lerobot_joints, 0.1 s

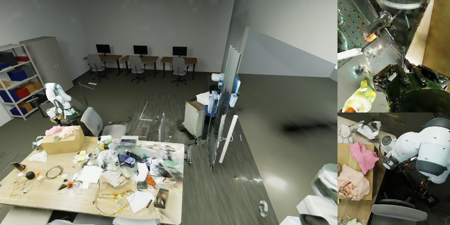R joints -47 9 -3 -163 24 161 49, 233 190 208, -20 -2 -98, 53 84 -12, 25. Camera 523 3082 1971, -60 -56 -57, -68 73 0
{"j1.pos": -46.6, "j2.pos": 8.7, "j3.pos": -3.4, "j4.pos": -162.9, "j5.pos": 24.3, "j6.pos": 161.2, "j7.pos": 49.0, "grip.pos": 28}

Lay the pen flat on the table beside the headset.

{"j1.pos": -46.6, "j2.pos": 8.7, "j3.pos": -3.4, "j4.pos": -162.9, "j5.pos": 24.3, "j6.pos": 161.2, "j7.pos": 49.0, "grip.pos": 30}
